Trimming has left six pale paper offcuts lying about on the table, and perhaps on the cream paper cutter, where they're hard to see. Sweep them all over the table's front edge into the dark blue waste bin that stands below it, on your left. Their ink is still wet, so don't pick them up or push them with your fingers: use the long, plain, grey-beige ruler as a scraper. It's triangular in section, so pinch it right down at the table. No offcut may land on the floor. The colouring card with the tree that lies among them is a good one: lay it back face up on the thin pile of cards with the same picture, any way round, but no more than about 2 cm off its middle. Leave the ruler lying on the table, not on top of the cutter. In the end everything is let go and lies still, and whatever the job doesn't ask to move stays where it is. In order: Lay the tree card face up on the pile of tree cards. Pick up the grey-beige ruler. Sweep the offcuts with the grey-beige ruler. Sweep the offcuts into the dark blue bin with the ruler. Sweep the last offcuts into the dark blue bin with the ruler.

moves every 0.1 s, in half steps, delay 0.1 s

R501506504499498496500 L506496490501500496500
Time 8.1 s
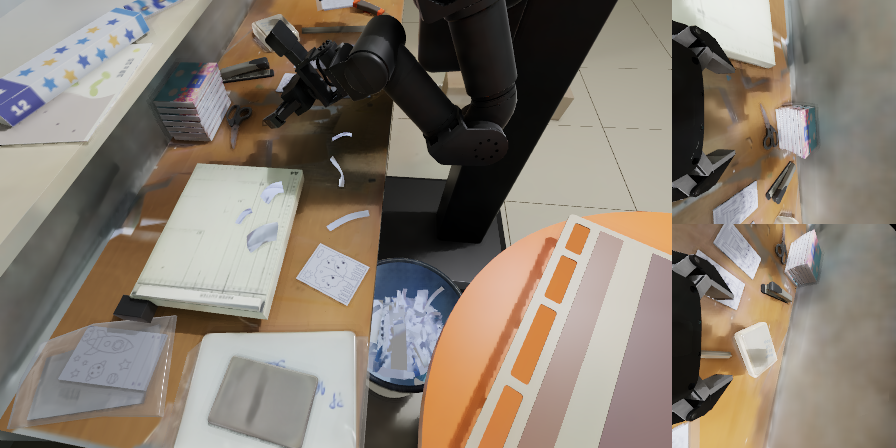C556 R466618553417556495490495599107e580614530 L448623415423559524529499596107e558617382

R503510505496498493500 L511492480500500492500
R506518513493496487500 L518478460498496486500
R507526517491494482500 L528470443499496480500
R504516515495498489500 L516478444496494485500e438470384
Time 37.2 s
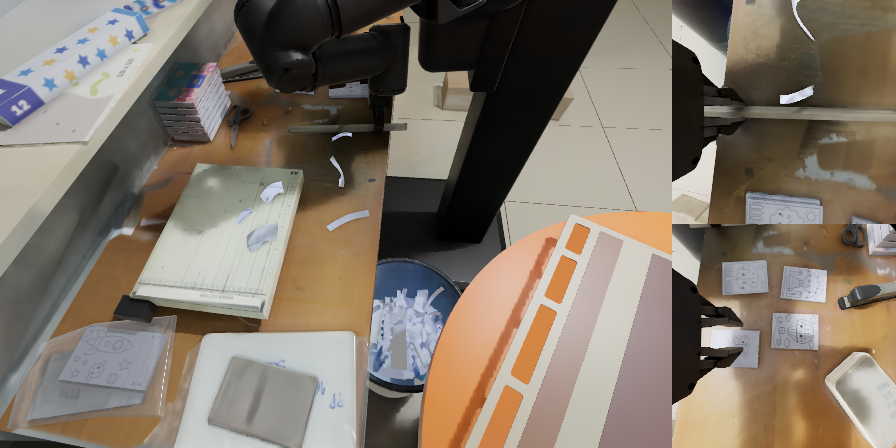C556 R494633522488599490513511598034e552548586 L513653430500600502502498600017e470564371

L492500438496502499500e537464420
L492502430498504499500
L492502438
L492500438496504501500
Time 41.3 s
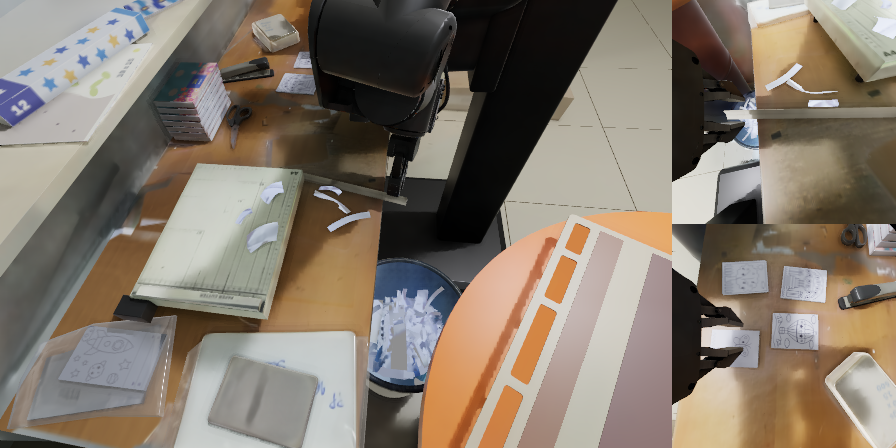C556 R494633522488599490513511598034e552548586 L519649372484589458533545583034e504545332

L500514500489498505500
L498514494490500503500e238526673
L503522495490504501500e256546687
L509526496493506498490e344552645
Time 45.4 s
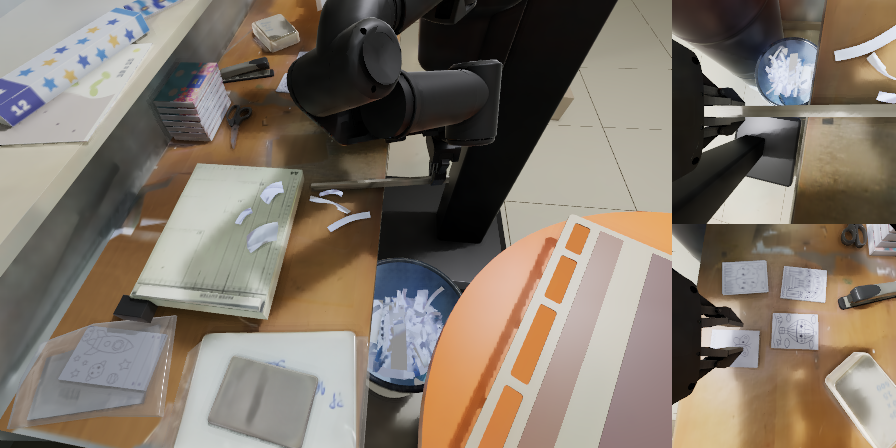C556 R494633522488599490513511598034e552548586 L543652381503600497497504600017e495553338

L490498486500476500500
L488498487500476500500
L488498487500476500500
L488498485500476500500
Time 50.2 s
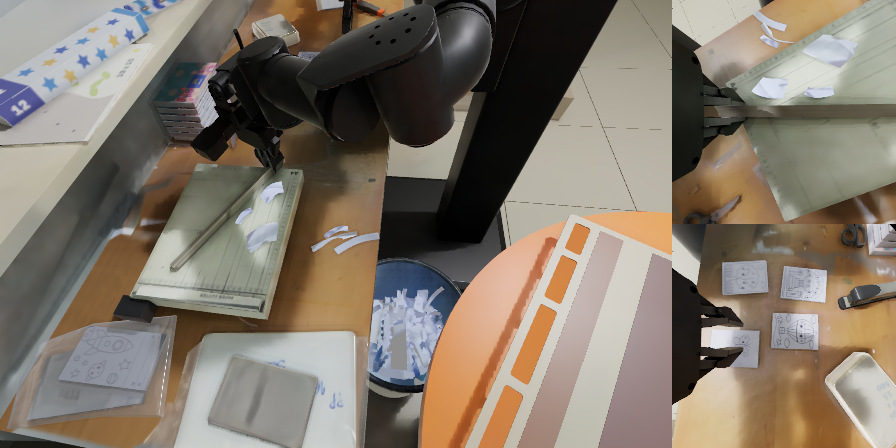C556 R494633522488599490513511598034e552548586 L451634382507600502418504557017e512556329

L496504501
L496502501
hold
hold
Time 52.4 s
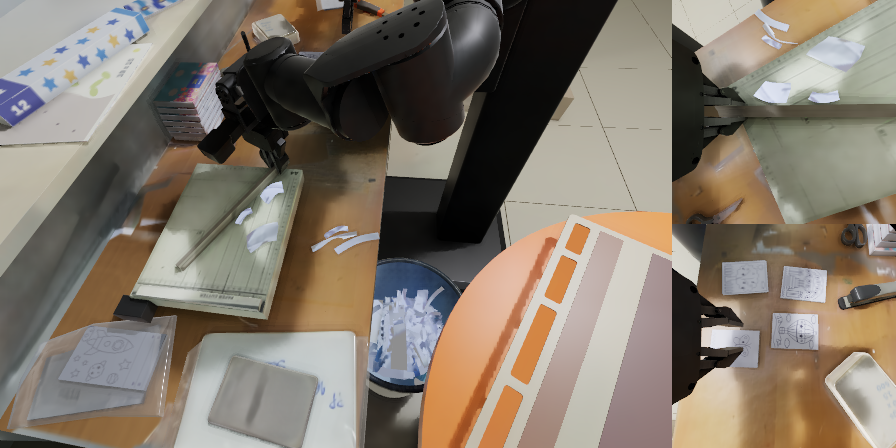C556 R494633522488599490513511598034e552548586 L455635381506600503417503556017e515554328

L561500490
L563500489500496500500
L570500490502496499500
L567500486499496498500
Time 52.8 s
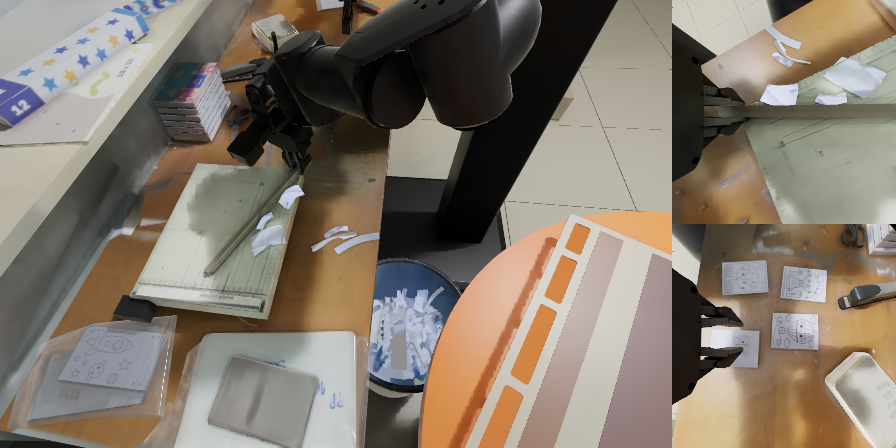C556 R494633522488599490513511598034e552548586 L468635380506600504416502553017e523546326

L565500489499496498500
L570500490499496498500
L565500489499496498500
L563498489499494498500
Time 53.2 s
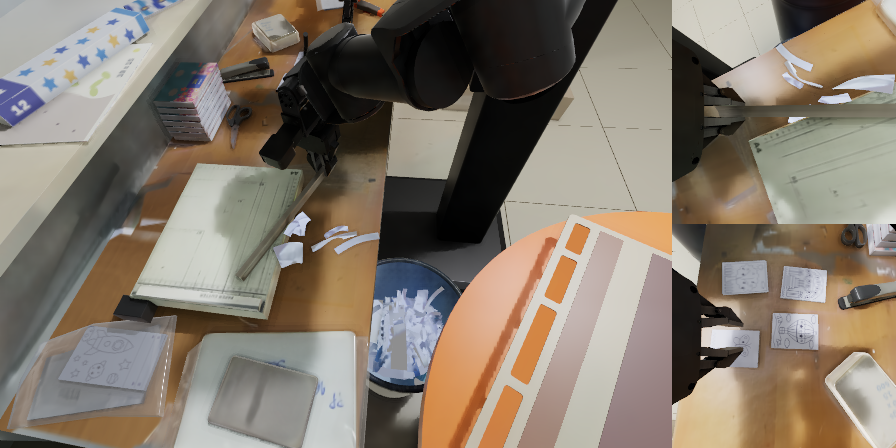C556 R494633522488599490513511598034e552548586 L481635378506600505414503551017e532538325

L561498490500492500500
L556498493500492500500
L545492498499486498500
L534490503499482498500e538502502
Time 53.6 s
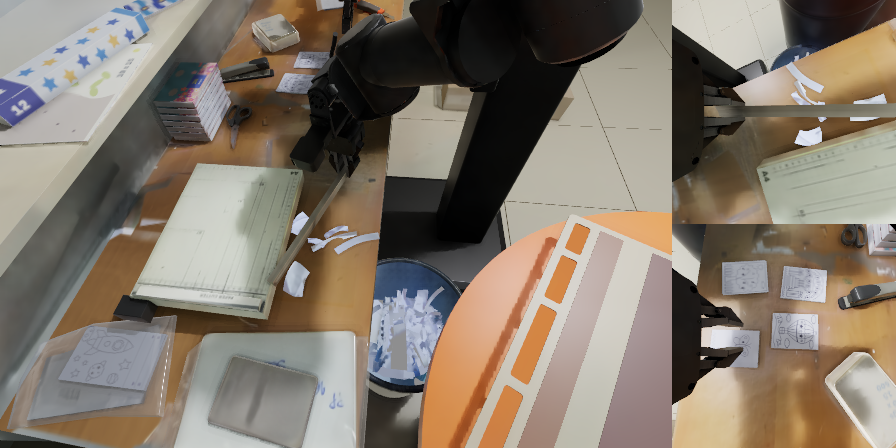C556 R494633522488599490513511598034e552548586 L493635376506600506411503546017e540532326

L526488505500484500500e539512500
L512492505501490502500
L510488508501484502500
L518482512500472500500
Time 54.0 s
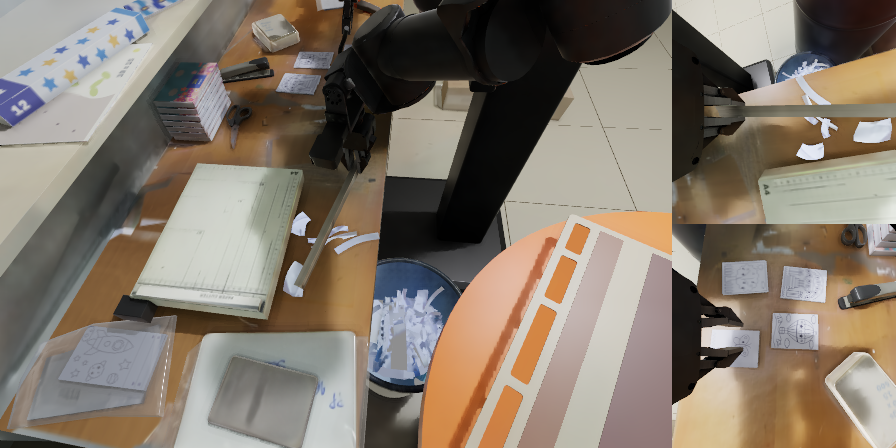C556 R494633522488599490513511598034e552548586 L497633377506600506407504536017e546532326

L516484512500478500500e527522499
L507488511501488502500e527528499
L502494506501492502500
hold
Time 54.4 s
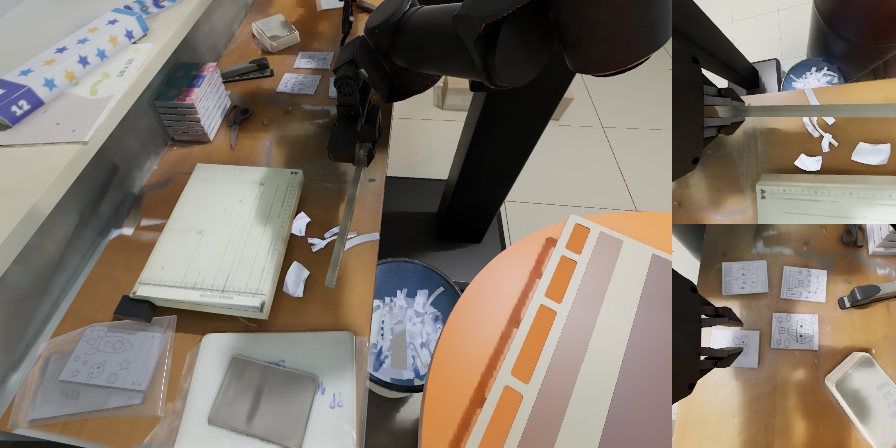C556 R494633522488599490513511598034e552548586 L500631379506600507403504523017e549535326

hold
hold
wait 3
L496510509501504502500
L493520520501508504500
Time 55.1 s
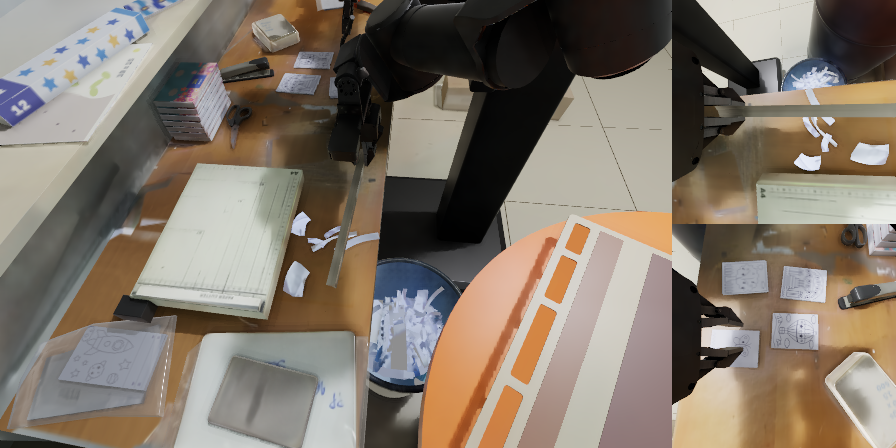C556 R494633522488599490513511598034e552548586 L500631379505600507403503522017e548537326

L494536539502512501500
L492548550502516501500e421562492
L494546547502516501500e429560496
L505540550503516503500
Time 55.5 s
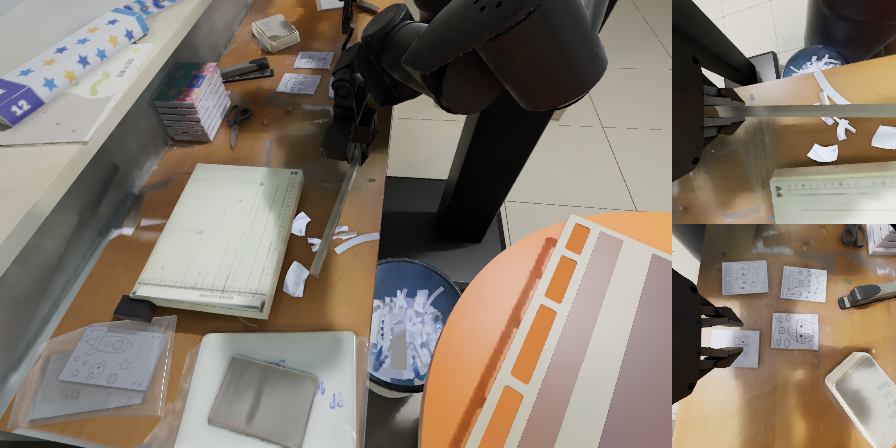C556 R494633522488599490513511598034e552548586 L497638387503600507405500531017e537544324

L511536557502518506500
L522532552502516501500
L537520552504516501500
L547510554503518503500
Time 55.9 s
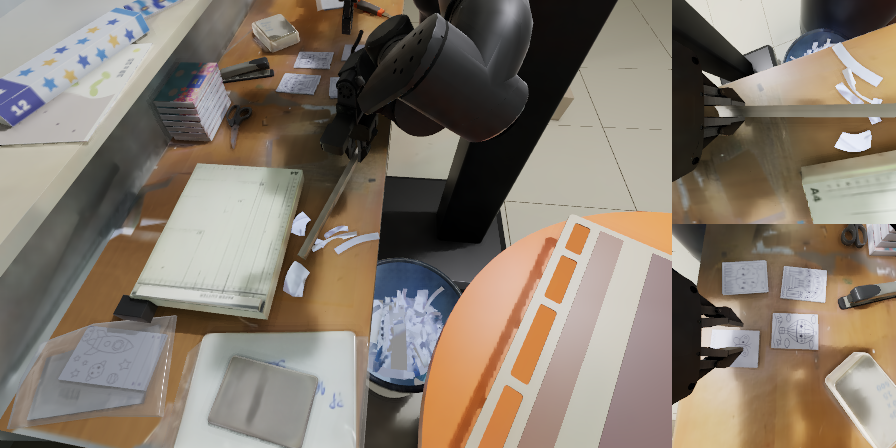C556 R494633522488599490513511598034e552548586 L498644397498600508409495542017e523555326

L559508557504518499500
L562508554506518498500
L560508554504518501500
L564508553504518499500
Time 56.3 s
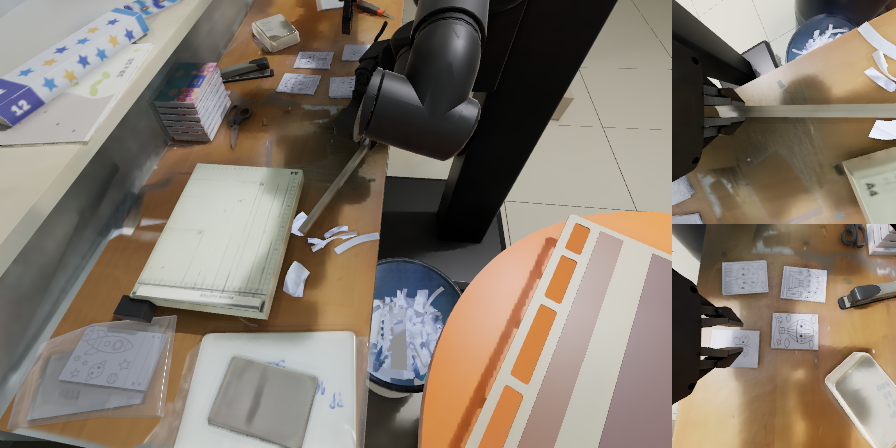C556 R494633522488599490513511598034e552548586 L506644408494599511415489552017e516568331

L566514555504520499500e485592545
L558516549502518499500e503584543
L551516542502514499500
L528510526502510499500
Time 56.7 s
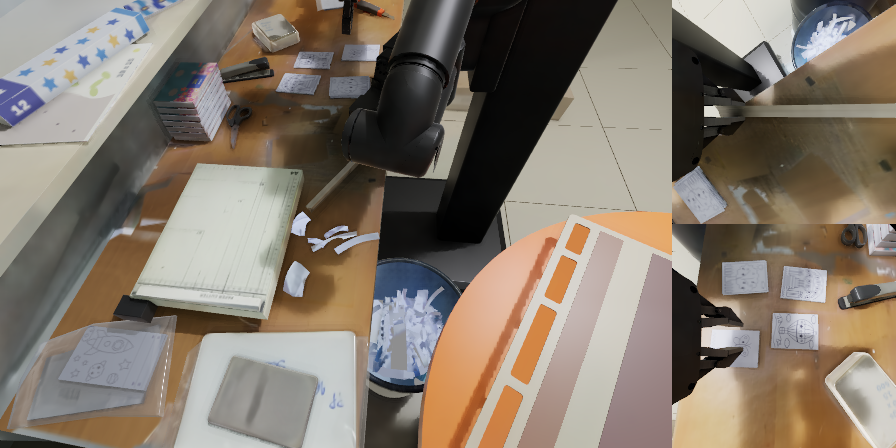C556 R494633522488599490513511598034e552548586 L517646418494599514423487562017e512584339

L514518521501508498500
L506522523502508499500e509520510
L500516523501508502500e512518507
L494512510
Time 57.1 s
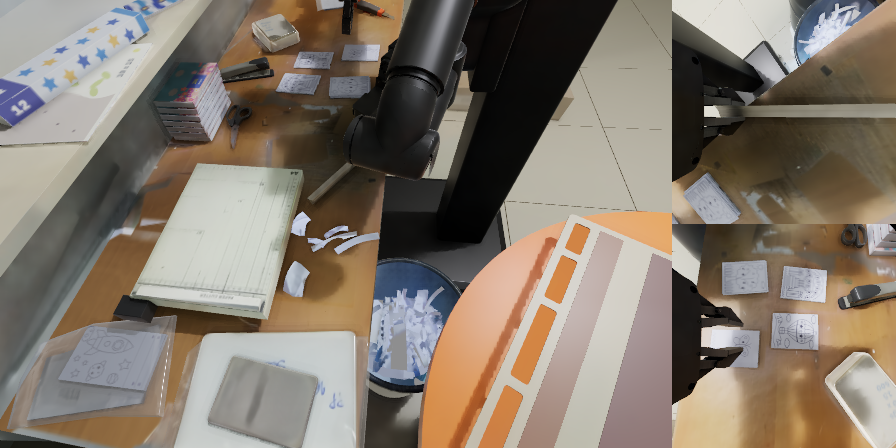C556 R494633522488599490513511598034e552548586 L519649423496599515427487567017e512589343

L487510507
L485506504
L483506505
L485506504
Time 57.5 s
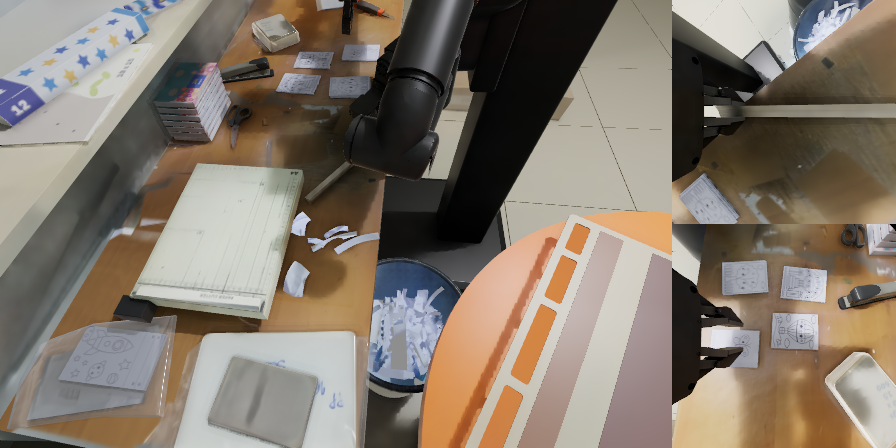C556 R494633522488599490513511598034e552548586 L518651424496599515427487567017e512590344

L484504502
L484504502
L488502501
L492502500e504494493
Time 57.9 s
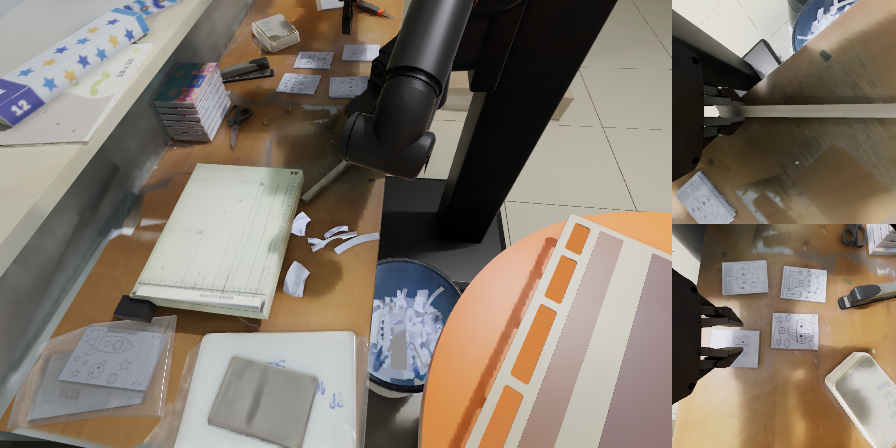C556 R494633522488599490513511598034e552548586 L515651425496599515427487567017e511589344

Le506494492
hold
hold
hold
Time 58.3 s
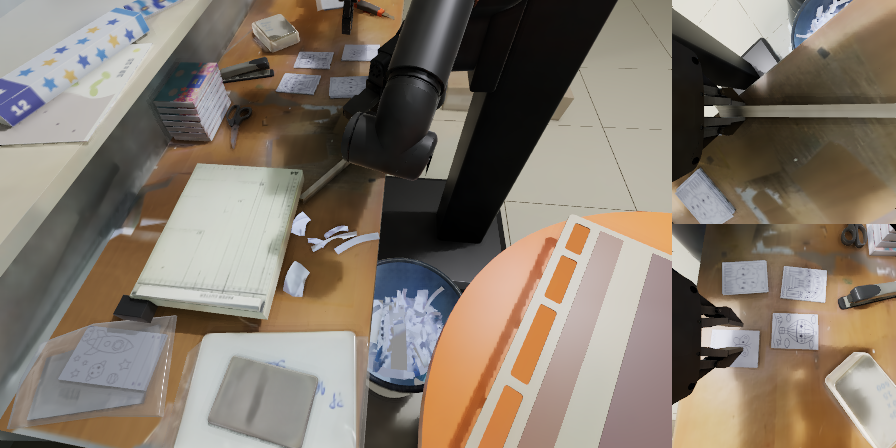C556 R494633522488599490513511598034e552548586 L515651425496599515427486567017e511589343

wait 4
L500502500502500499500
L500504500
hold
L501502502
hold
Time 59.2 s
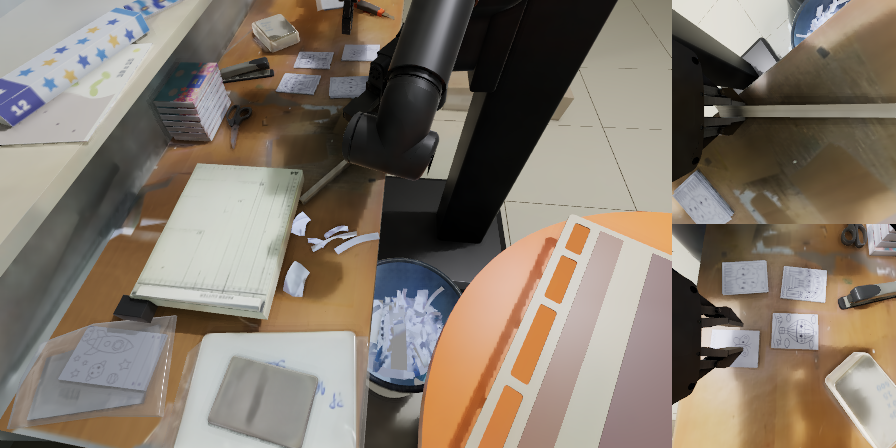C556 R494633522488599490513511598034e552548586 L514652424496599516427486567017e512589343

L502504501
L502504501
L502504501
L502506501
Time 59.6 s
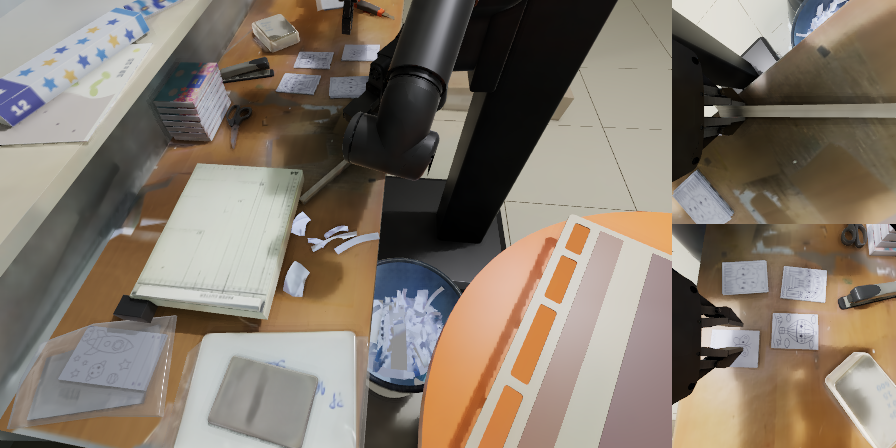C556 R494633522488599490513511598034e552548586 L514652425496599516427486567017e512589343

L500500500
hold
L500498500
hold
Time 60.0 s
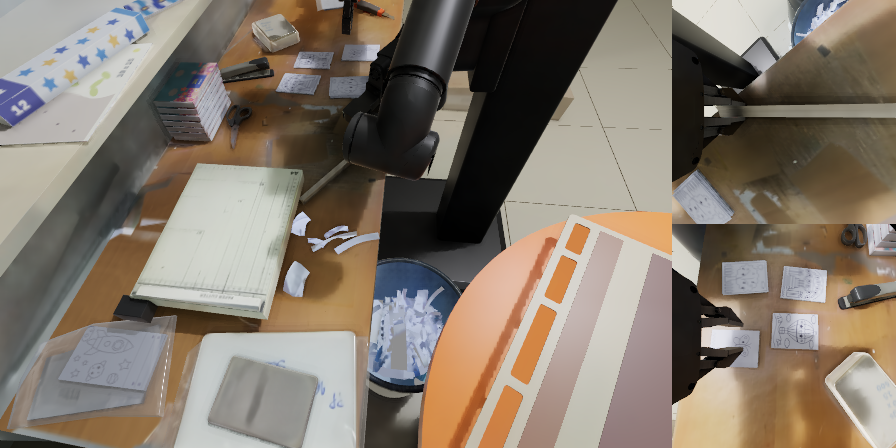C556 R494633522488599490513511598034e552548586 L514652425496599516427486567017e512589343

hold
hold
L495498497
L492498494
L493498496
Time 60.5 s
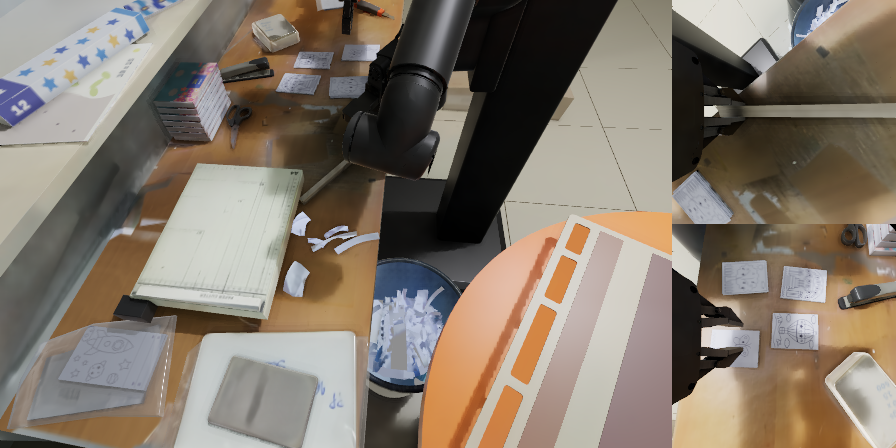C556 R494633522488599490513511598034e552548586 L514652424496599516427487567017e512588342

L493496496
L490496494
L490498492
L490498492
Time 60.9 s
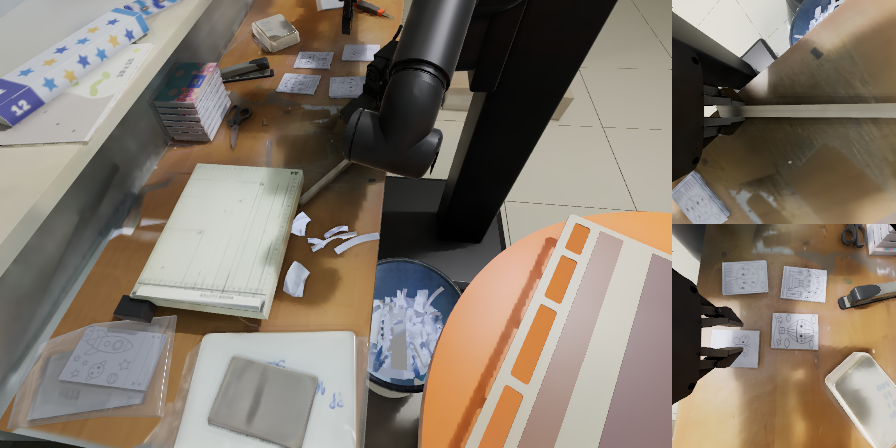C556 R494633522488599490513511598034e552548586 L513652423496599516427487567017e512585340

L490498492
L488498493
L488498493
L488498493502500501500
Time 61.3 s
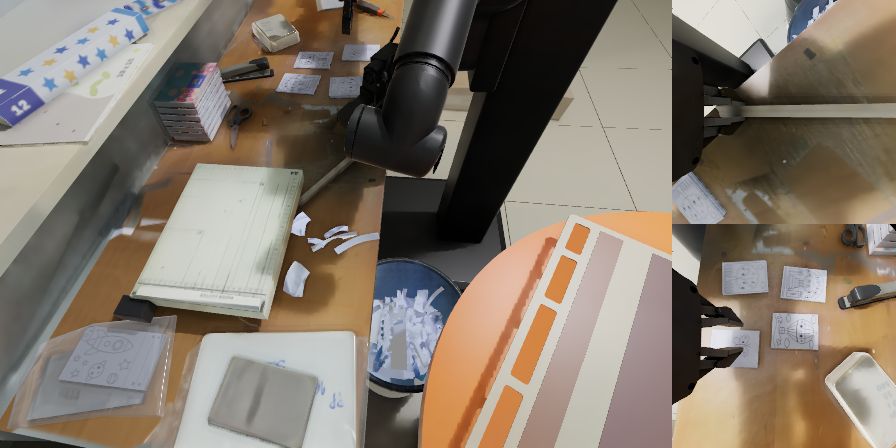C556 R494633522488599490513511598034e552548586 L511652421496599516427487567017e512582338

L488498493
L489498490
L490498492
L490498492
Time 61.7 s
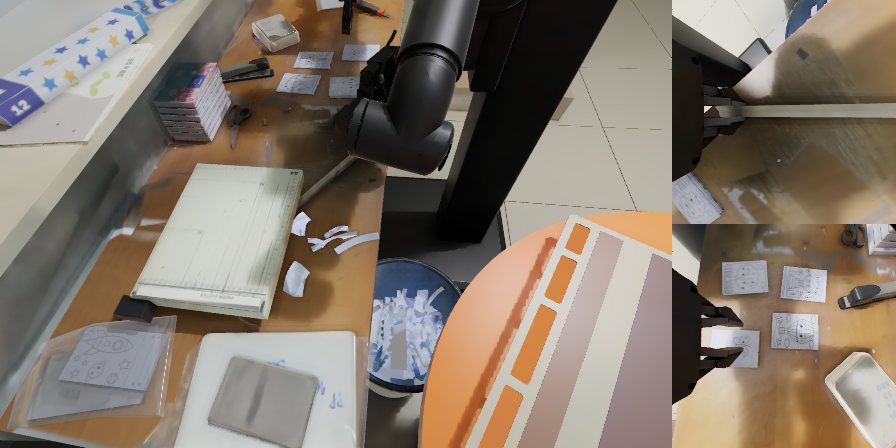C556 R494633522488599490513511598034e552548586 L509652419496599516427486567017e513578336

L488498493
L488498493
L488498493
L488498493
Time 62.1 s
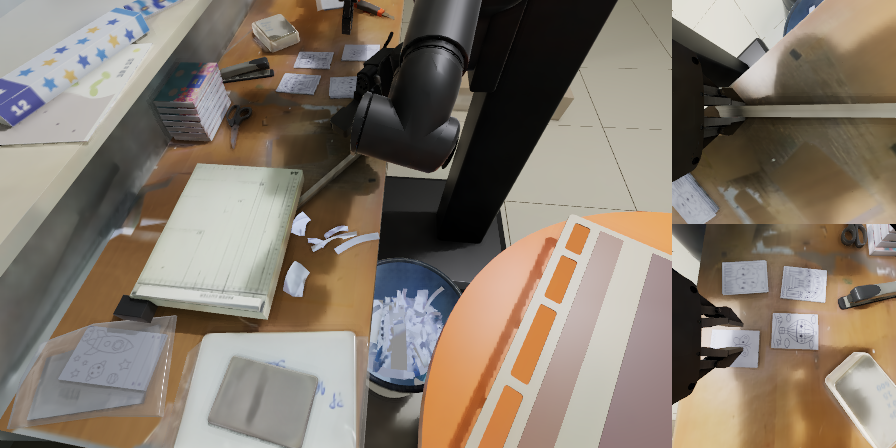C556 R494633522488599490513511598034e552548586 L508652417496599516427486567017e514575334

L487498491
L488498493
L490498492
L490498492
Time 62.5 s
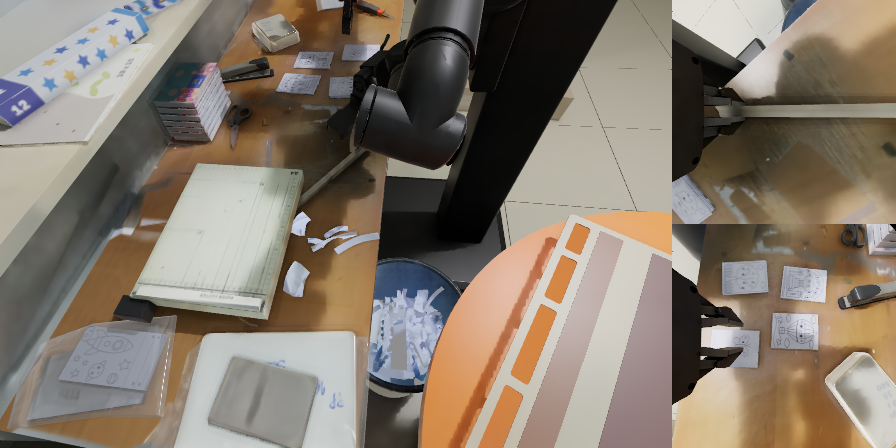C556 R494633522488599490513511598034e552548586 L506652415496599516427486567017e515572332

L492498494
L494498500
hold
hold
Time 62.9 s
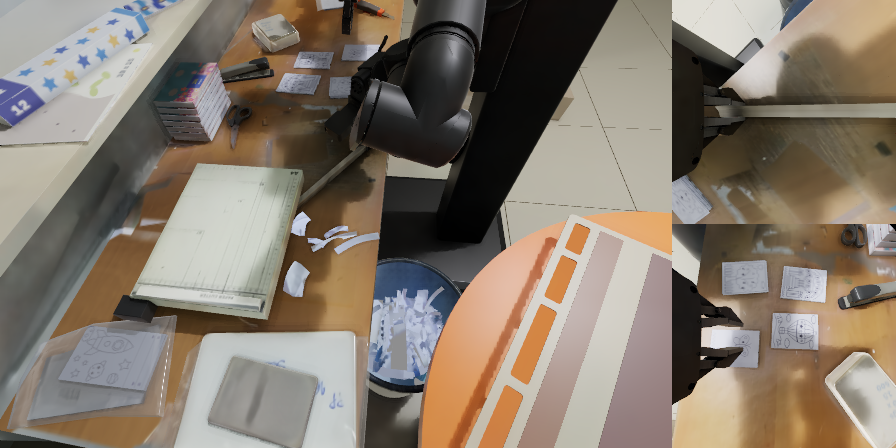C556 R494633522488599490513511598034e552548586 L505652414496599516427486567017e515570331

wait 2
L491500498501498498500
L484500494501496496500
L465500484498492499500
L453502479495490497500
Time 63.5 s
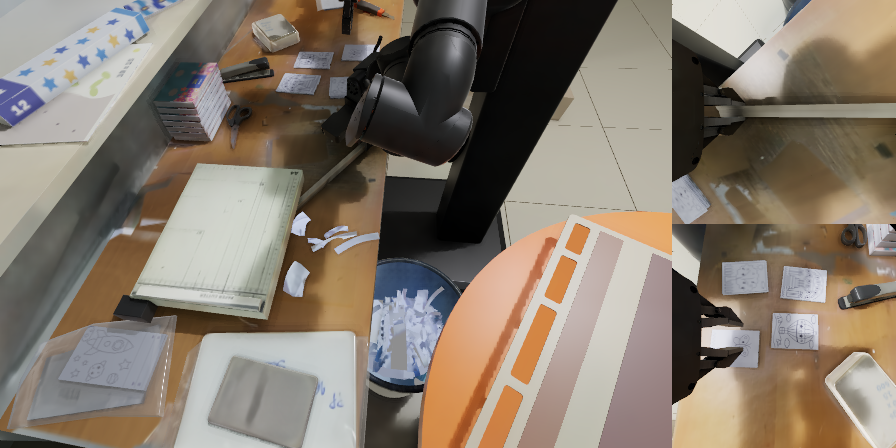C556 R494633522488599490513511598034e552548586 L503652414498599517426488566017e515568331

L446500475497488497500
L441500474497488497500
L441500472495488497500
L441500474495486497500
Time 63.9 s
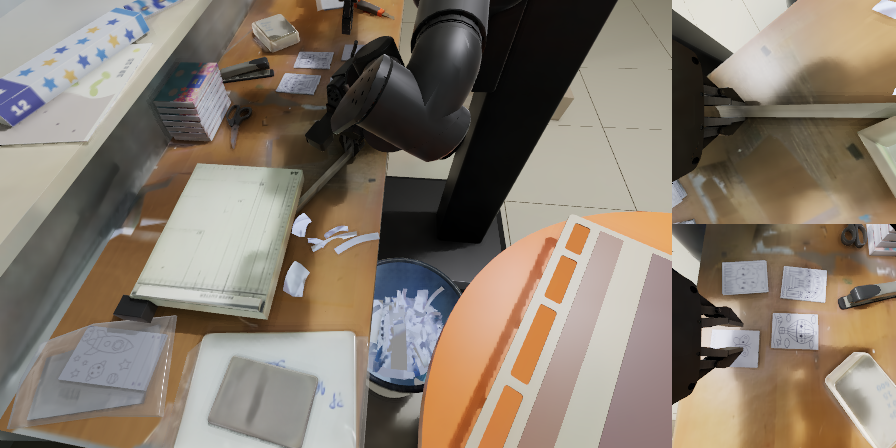C556 R494633522488599490513511598034e552548586 L494652409502599515420493560017e514565330

L445500471495486497500
L446500469497486495500
L448500466496484493500
L447500462495482495500
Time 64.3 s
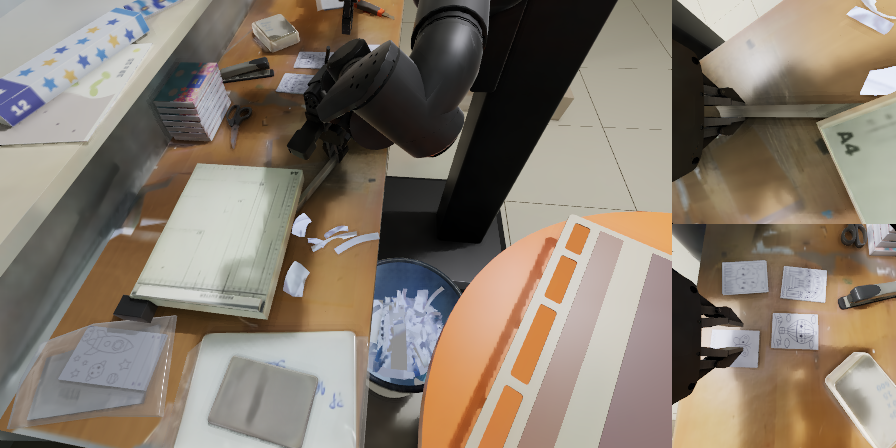C556 R494633522488599490513511598034e552548586 L484652404505599513414498552017e512563330

L451500463495482495500
L453500465497480495500
L456500466497480497500
L460500467498480499500
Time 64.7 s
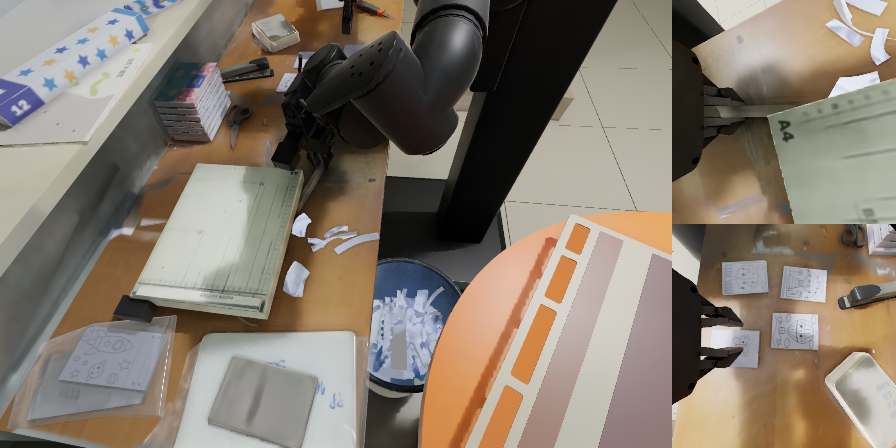C556 R494633522488599490513511598034e552548586 L475653397509599511408504540017e511561330

L471502468500478500500
L479502466501478502500e517498493
L496502470498484501500e525504491
L514504474498486499500
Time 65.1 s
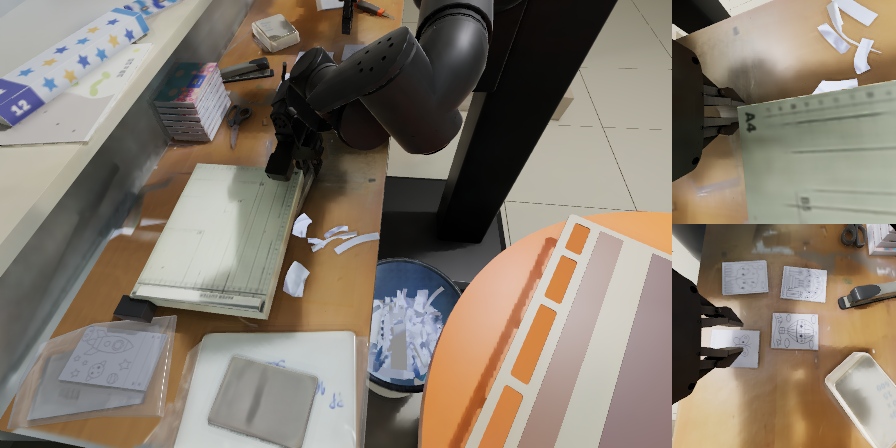C556 R494633522488599490513511598034e552548586 L469652392506599512404503527017e513560330

L533504477499490498500
L546504479501492498500
L558504478501494496500
L567504478501494498500
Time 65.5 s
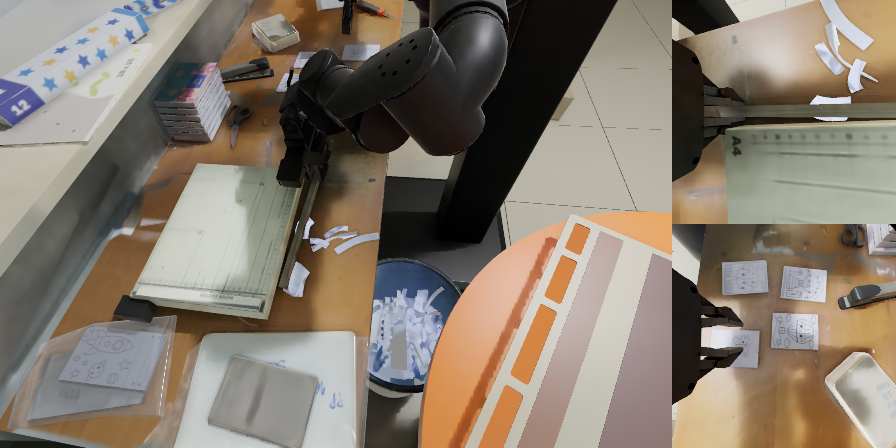C556 R494633522488599490513511598034e552548586 L474652388506599512402503520017e519560328

L578504475
L589502470e662552496
L606502455501494498500e689540502
L614502439497490495500e684510509
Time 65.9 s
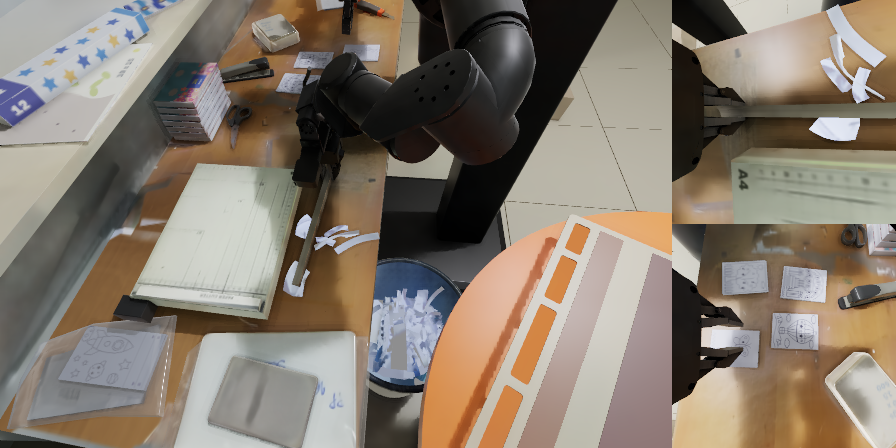C556 R494633522488599490513511598034e552548586 L483652389505599515402501521017e532564327

L607502443495492495500e655484515
L586502465497494497500
L573502479
L573502481
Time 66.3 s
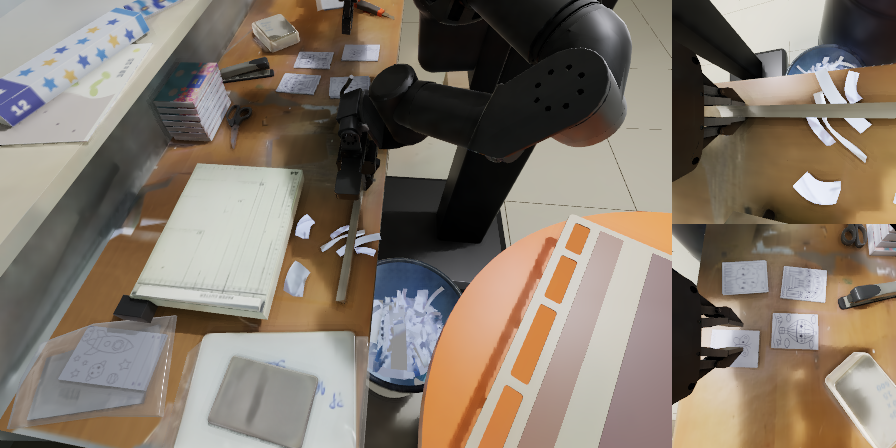C556 R494633522488599490513511598034e552548586 L501653380505599514401503517017e560563330

L561496482
L550490485e568472530
L507480494501500498500e533498516
L474476503
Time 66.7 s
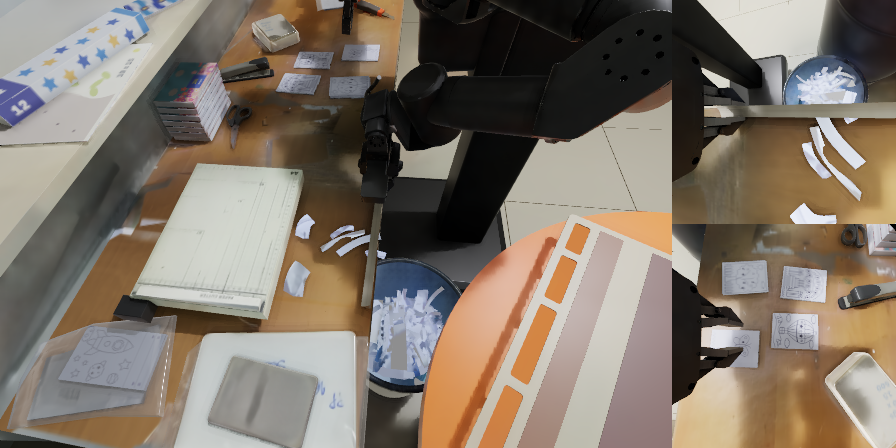C556 R494633522488599490513511598034e552548586 L511651377507599514401504517017e573558334

L450478505499502504500
L456484505
L466490505500502500500
L472492503
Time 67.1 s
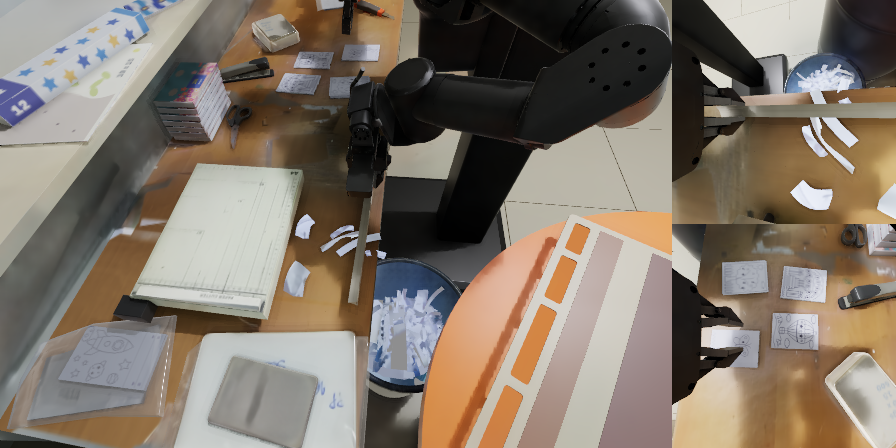C556 R494633522488599490513511598034e552548586 L504647378507599514402504517017e569561333

L475494500
L484496500500502500500
L487498499
L487498499
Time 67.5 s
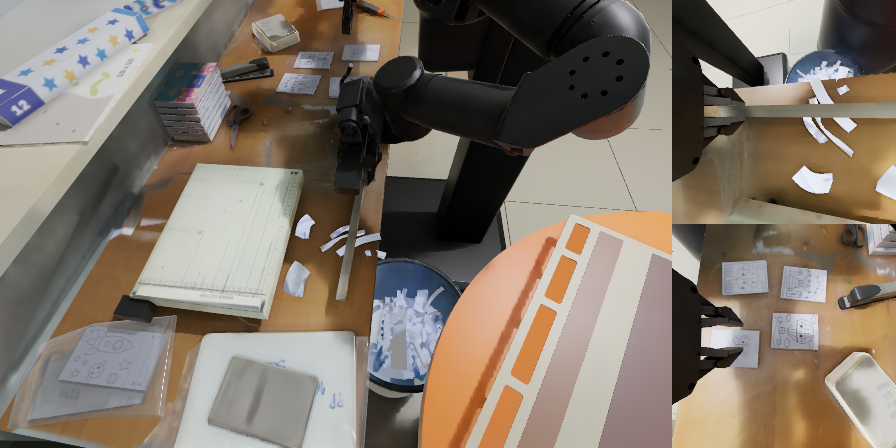C556 R494633522488599490513511598034e552548586 L500646379507599514402504518017e564563331

L485498500e477490490
L487498499e474488488
L489498499
L496500499
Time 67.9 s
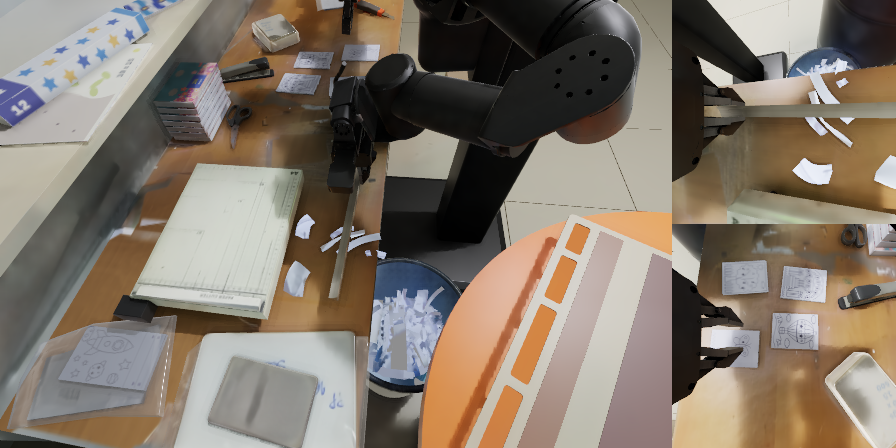C556 R494633522488599490513511598034e552548586 L497645379507599515402504519017e560562330

hold
hold
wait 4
L495502503500502500500
L489506507
